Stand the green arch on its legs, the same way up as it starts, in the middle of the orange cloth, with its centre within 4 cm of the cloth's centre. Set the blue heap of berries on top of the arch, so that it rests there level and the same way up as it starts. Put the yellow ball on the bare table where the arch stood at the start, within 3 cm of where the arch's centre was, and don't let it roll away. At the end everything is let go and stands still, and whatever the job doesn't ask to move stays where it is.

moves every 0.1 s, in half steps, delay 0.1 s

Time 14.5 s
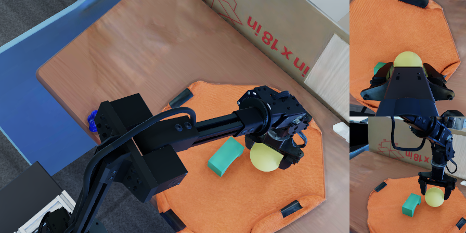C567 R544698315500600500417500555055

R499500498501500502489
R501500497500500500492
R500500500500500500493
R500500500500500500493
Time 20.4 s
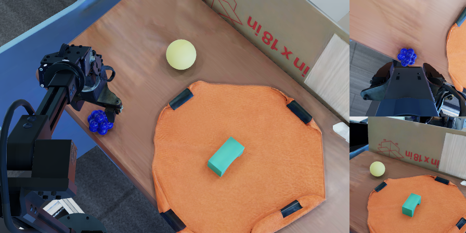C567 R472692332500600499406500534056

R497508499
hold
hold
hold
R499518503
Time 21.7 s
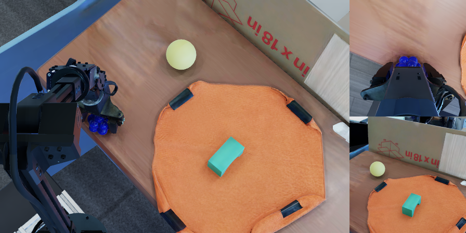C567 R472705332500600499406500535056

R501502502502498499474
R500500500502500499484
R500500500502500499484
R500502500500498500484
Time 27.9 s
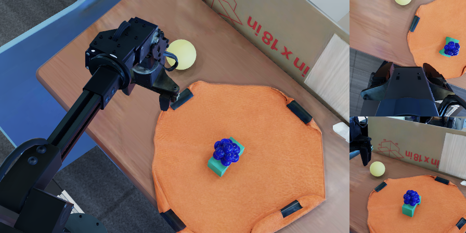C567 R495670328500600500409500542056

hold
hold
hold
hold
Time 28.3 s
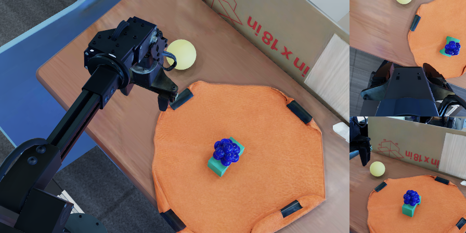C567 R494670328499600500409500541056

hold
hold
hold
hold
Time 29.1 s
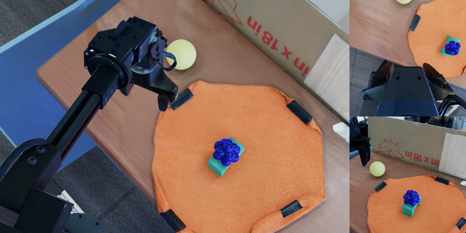C567 R494670328499600500409500541056

hold
hold
hold
hold
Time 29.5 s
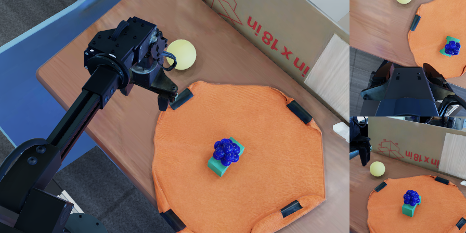C567 R494670328499600500409500541056

done
